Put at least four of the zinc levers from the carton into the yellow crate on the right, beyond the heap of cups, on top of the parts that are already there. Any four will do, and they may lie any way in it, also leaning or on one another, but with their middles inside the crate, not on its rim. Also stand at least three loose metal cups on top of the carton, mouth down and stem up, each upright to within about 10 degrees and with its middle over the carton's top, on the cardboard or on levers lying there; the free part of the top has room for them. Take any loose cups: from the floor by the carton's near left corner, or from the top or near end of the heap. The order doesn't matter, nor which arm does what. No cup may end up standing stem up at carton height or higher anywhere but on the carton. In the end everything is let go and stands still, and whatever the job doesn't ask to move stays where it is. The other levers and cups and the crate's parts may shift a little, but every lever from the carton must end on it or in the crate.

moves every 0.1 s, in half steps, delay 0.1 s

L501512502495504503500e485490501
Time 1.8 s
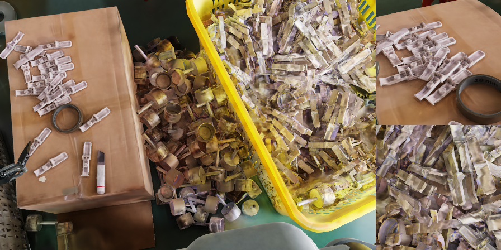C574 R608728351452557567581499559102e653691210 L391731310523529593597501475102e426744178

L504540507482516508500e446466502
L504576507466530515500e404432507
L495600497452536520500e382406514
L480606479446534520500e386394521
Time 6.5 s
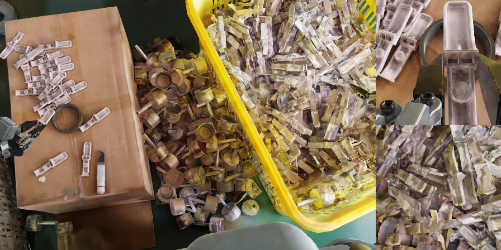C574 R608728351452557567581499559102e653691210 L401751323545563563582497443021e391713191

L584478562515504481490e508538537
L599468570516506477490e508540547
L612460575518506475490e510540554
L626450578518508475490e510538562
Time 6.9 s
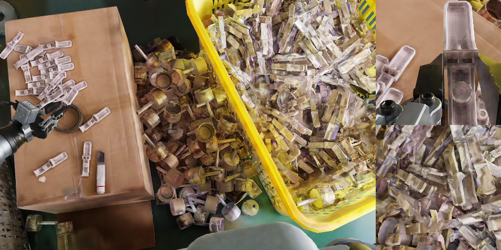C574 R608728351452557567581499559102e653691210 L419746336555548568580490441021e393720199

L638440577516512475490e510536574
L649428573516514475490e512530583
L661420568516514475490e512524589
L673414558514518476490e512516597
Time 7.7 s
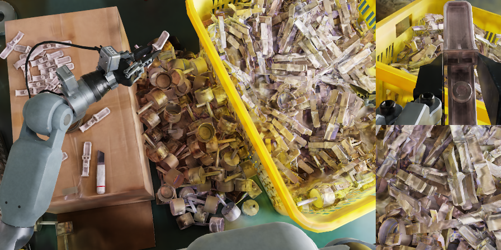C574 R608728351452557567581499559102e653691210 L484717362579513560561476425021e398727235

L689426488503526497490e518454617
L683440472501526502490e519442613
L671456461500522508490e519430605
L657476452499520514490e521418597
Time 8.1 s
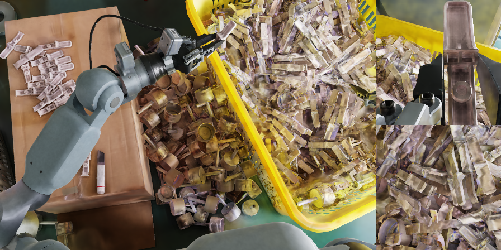C574 R608728351452557567581499559102e653691210 L521704360588511546547475416021e402718257

L639496448497520520490e523410589
L619516447499516524490e525402580
L595532452498512526490e523398569
L574546455497508530490e526396557
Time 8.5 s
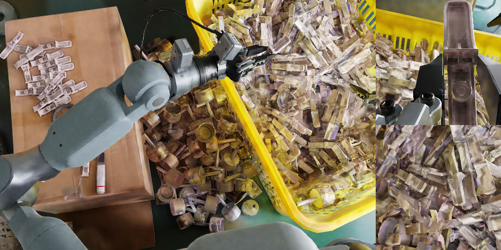C574 R608728351452557567581499559102e653691210 L548704350590525535540478411021e407700275

L551556467499504533490e526396547
L531562472501502533490e526398537
L510564484503498533490e525402526
L494560492503496531490e525408518
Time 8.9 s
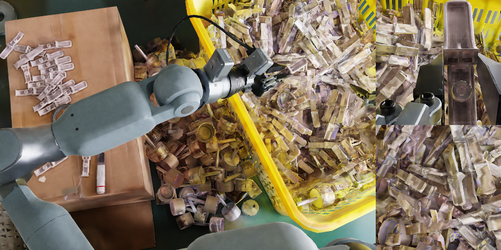C574 R608728351452557567581499559102e653691210 L556716344583545533543485411021e412680284

L484554498504496528490e522416511
L476546505504494526490e521428507
L472540508503494523490e518440502
L473530508502496517490e514452501
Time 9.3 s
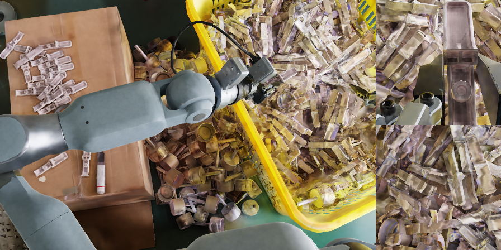C574 R608728351452557567581499559102e653691210 L553726344572559537548496412021e416665287

L477520509501496513490e511464498
L487510505502496509490e506478499
L495502503e504490501
hold
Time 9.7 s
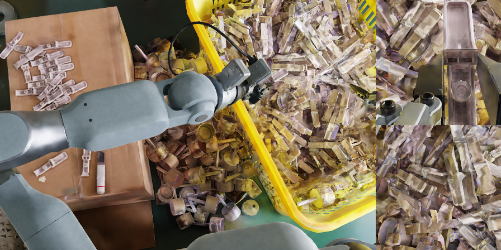C574 R608728351452557567581499559102e653691210 L549729345566564539551501414021e419658287

hold
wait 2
L508522520e516502512
L518566557e548504532
L515582569e556506533
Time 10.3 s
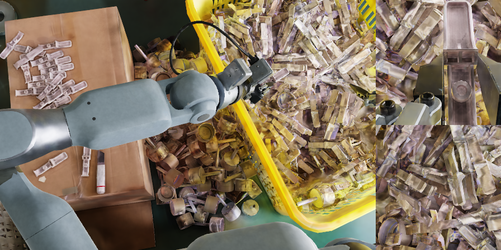C574 R608728351452557567581499559102e653691210 L551732347567564539550501413021e421658288

L498554545e531506517
L496514518
hold
hold
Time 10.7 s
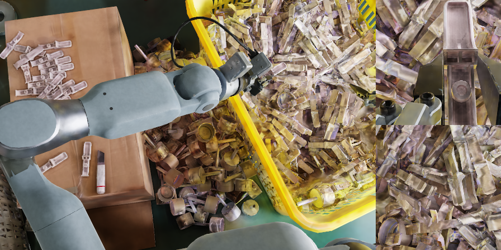C574 R608728351452557567581499559102e653691210 L551741354566565539551501414021e427659292

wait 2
L507510514
L513520525501502496490
L515534540
L517544549501500496490
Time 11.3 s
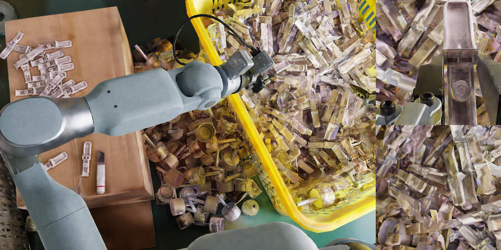C574 R608728351452557567581499559102e653691210 L554743358567563539549501413021e429661294

L521544552503502497490
L518548554501502496490
L518546557501500496490e531560517
L518546557503500497490e531564515
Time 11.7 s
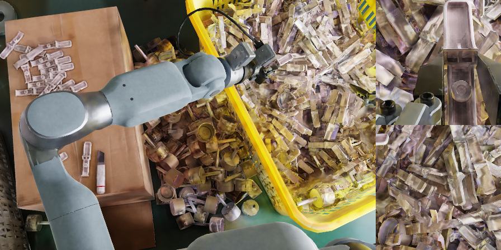C574 R608728351452557567581499559102e653691210 L559752367570561538547501412021e436669298

L520544554501500494490
L522540554
L516544547500500498490
L512544538e530554505
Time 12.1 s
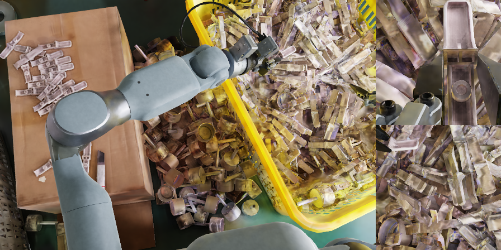C574 R608728351452557567581499559102e653691210 L564760377572558538546500411021e444679301

L505546524500498498490e516554500
L507542512
L505530503
L502522500
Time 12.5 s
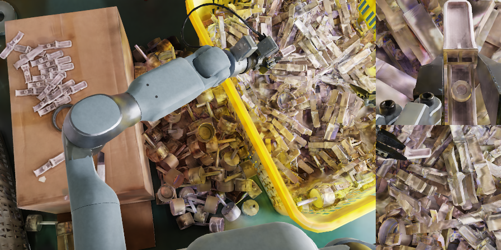C574 R608728351452557567581499559102e653691210 L566768381573557538546500411021e448687301

L500510502500500500516
L500506500500500500516e499516498
L500502500500500500513e497514497
hold
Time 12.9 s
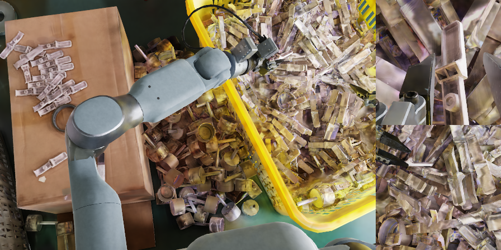C574 R608728351452557567581499559102e653691210 L566770381573557538546501411034e449690301

hold
hold
hold
L496484499
L493466496
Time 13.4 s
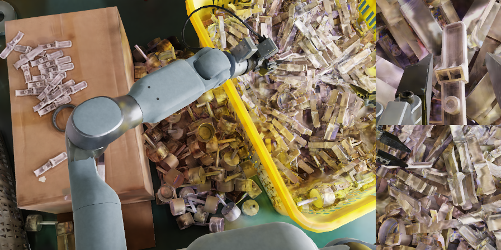C574 R608728351452557567581499559102e653691210 L566770381573557538546500411035e448689301

L487436495502500500532
L484420490502502500532
L481416485502502499522e453470489
L480420481500502498506e452476487
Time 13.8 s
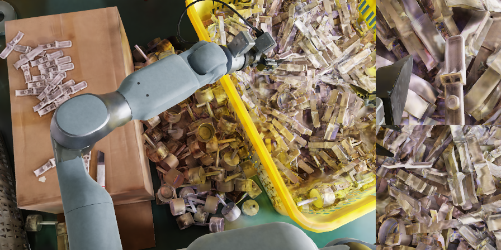C574 R608728351452557567581499559102e653691210 L562759380572558538546500411064e442684300

L488442483
L496456489
L500480492
L500492498
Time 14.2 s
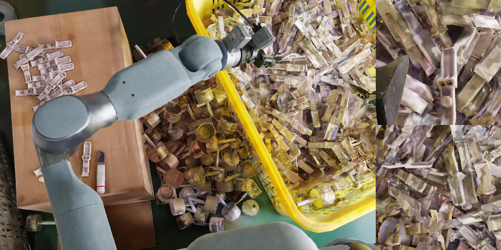C574 R608728351452557567581499559102e653691210 L559749377573557537546500411067e436680298

hold
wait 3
L483500504503500505500e492490498
L435504514506498512500e472470489
L363510526507498522500e442444474
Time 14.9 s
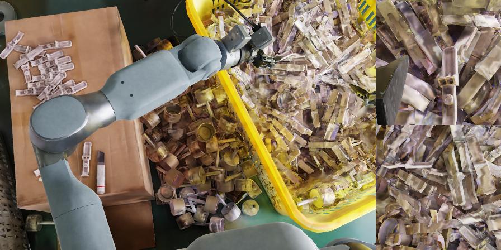C574 R608728351452557567581499559102e653691210 L556749378572558538546502411067e433677297

L294512530509496531500e416418454
L238508524508492537500e401400432
L199500498503490540500e391394405
L177492469498486536500e389400378
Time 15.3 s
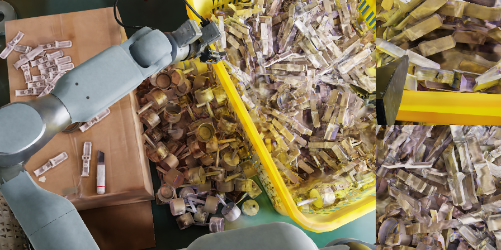C574 R608728351452557567581499559102e653691210 L511750382556570544547516413067e417662285

L181488431493482529500e392412356
L209494392487478520500e401434340
L255504359484480507500e413460332
L316514345482482496500e429488336
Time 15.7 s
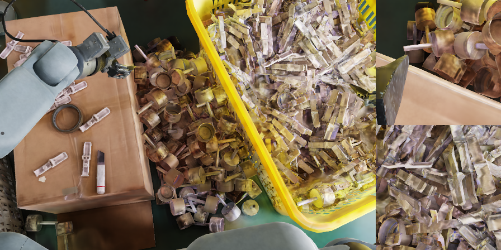C574 R608728351452557567581499559102e653691210 L449748366537581545555520419067e396647257

L378526343482486490500e444512350
L436530358485490484500e458528371
L478530382488494481500e470536397
L501524414491498484500e480534428
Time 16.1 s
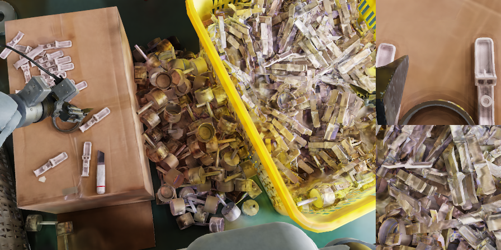C574 R608728351452557567581499559102e653691210 L426753336539583539563506423067e385649229

L507512450496500489500e491522459
L506504481e496508483
L501502496
hold
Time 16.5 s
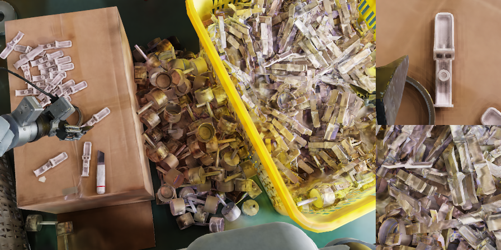C574 R608728351452557567581499559102e653691210 L427755327544582537564500423067e383653220

hold
hold
L503514505500502500470
L507528512500502500470
L510544519498500501480
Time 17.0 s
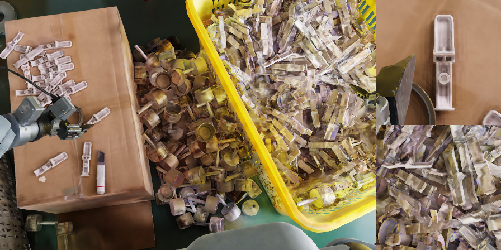C574 R608728351452557567581499559102e653691210 L427757328545581537563500423050e383653222

L513552522498502501495
L512556519
L509556516
L504550509
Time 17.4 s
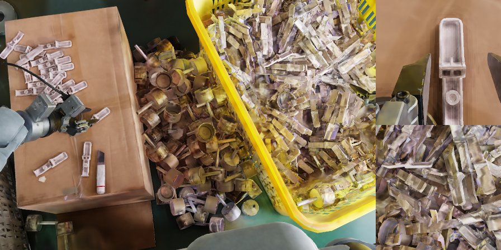C574 R608728351452557567581499559102e653691210 L430766332545582536562500422038e385652233

L501542504
L498532501
L498522501
L500512502
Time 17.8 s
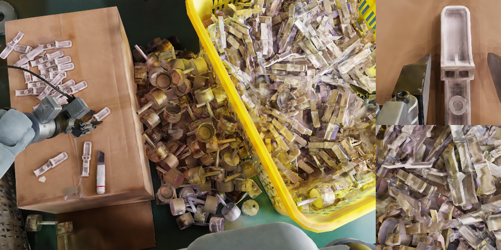C574 R608728351452557567581499559102e653691210 L431774333545582536562500422038e385654239

L500506502
L500502502500500500463
L498502500500500500463
L498502500500500500475
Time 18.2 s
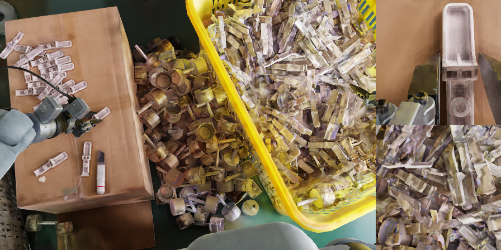C574 R608728351452557567581499559102e653691210 L431775334545582536562500422023e385654239

L500500500500500500480
L500500500500500500480
L500500500500500500480
L500482500
L502464500
L511436505
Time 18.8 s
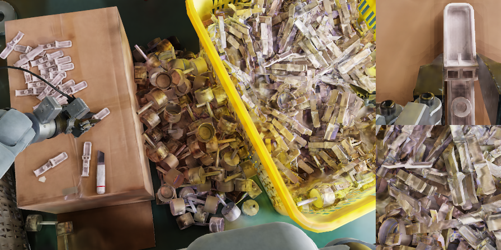C574 R608728351452557567581499559102e653691210 L430773333545582536562500422021e385653238

L517418506
L522412509
L522416509
L519438504
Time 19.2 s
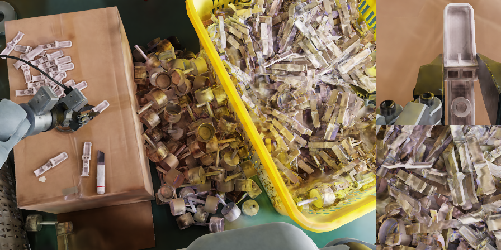C574 R608728351452557567581499559102e653691210 L433759334545582535563500422021e385649233

L515456506
L508480502
L504490501
L502496499
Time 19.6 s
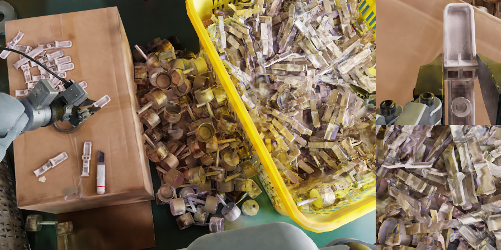C574 R608728351452557567581499559102e653691210 L435752335545582536562500422021e386647231

L502496500
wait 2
L504496511e503498507
L509492539505500505490e509490531
L525486578512502509490e523482563
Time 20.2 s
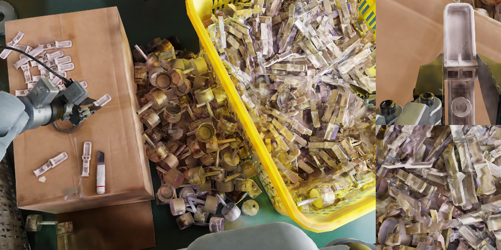C574 R608728351452557567581499559102e653691210 L436751337544582536562501422021e387647233

L554482611518504510490e536480592
L594482635521506509490e548488620
L645486646522510503490e564504640
L701492645524512493490e580526652
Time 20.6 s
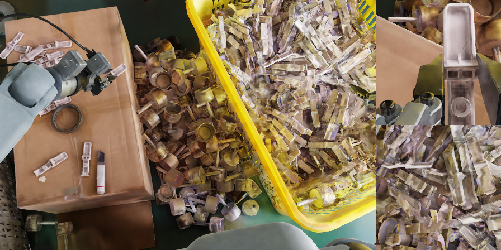C574 R608728351452557567581499559102e653691210 L450747360540579546560515421021e395644252

L748502625522512485490e592550653
L783508592516510475490e605574643
L798506560510508467490e610590628
L791504530504504464490e613600606
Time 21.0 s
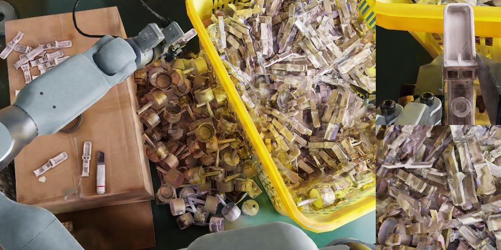C574 R608728351452557567581499559102e653691210 L501747384553566553556520420021e414654281

L761498507498500463490e605600580
L713494492495496466490e590590556
L656492489494494472490e570570535
L591496490496498483490e541542518
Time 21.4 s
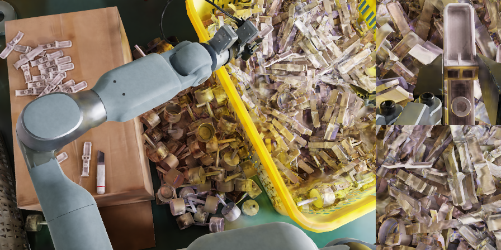C574 R608728351452557567581499559102e653691210 L551747385567552553560505420021e434671297

L531498501498498491490e515518506
L503498507
L499498506
hold
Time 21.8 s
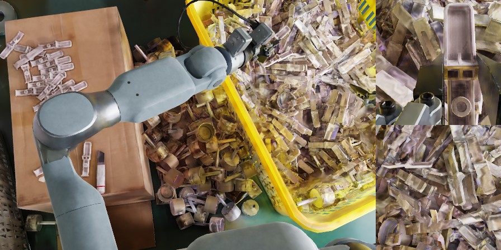C574 R608728351452557567581499559102e653691210 L559747384569549553560500420021e438675299

hold
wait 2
L505514505
L510528509
L516546512
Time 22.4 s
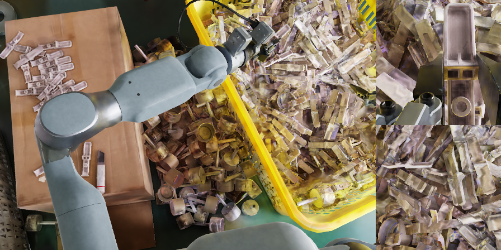C574 R608728351452557567581499559102e653691210 L560748385569549553561500421021e439677299

L517554514
L513554513e522550503
L510552510e516552500
L506544508
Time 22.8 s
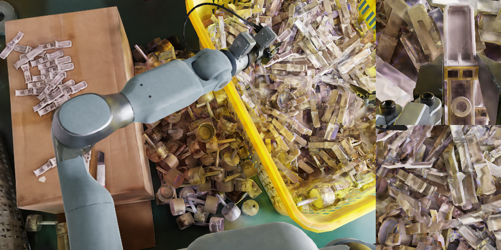C574 R608728351452557567581499559102e653691210 L563758388569549553561501420021e444684300

L508536502
L503524503
L502520500
L500510500501500502516e497522495
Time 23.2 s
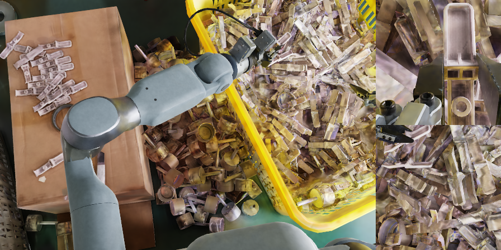C574 R608728351452557567581499559102e653691210 L565764388569549553561500421021e447689300

L500506498501500502516e495518497
L500500498499500498513
hold
hold
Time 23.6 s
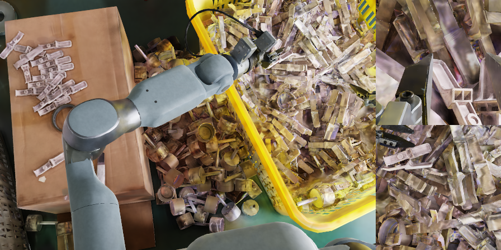C574 R608728351452557567581499559102e653691210 L565764388569549553561501421035e447692300

hold
hold
L495478497
L489456493
L480426489502500500532
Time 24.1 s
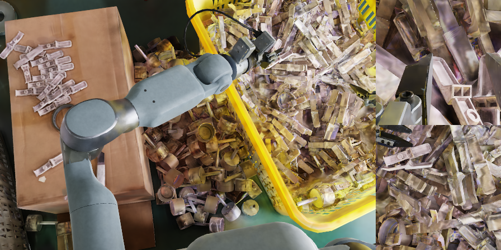C574 R608728351452557567581499559102e653691210 L564763388569550553561500421035e445690300

L472414481502500500532
L476428480502500500522e454474487
L486450482502502500506e466488488
L499478485
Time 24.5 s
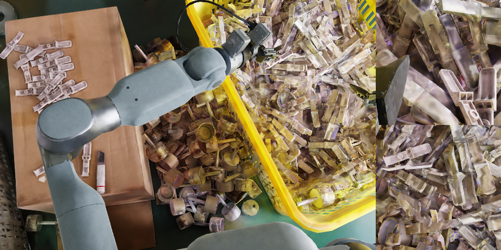C574 R608728351452557567581499559102e653691210 L558749385568549554562501421067e437684298

L501492494
L502498499
hold
hold
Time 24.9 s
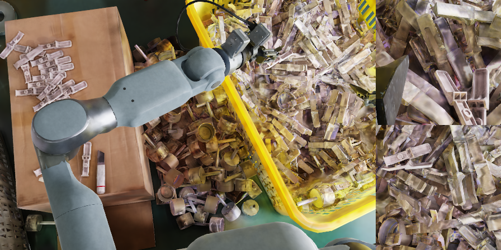C574 R608728351452557567581499559102e653691210 L558747384569549553561501421067e434684297

L493496503e494498499
L472496508e479500491
L437494516501500496500e457500482
L404494525503498497500e437502469
L375496525503498497500e422502457
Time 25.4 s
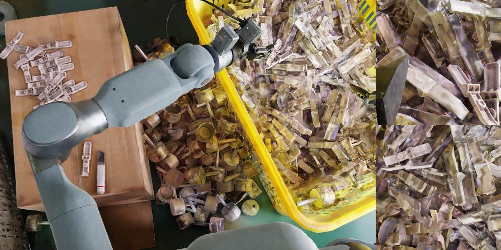C574 R608728351452557567581499559102e653691210 L549746386569548554561501420067e429684294

L352494517503498497500e410502444
L327496509504498499500e399502430
L310496495e397500415
L298498476504500499500e396498398
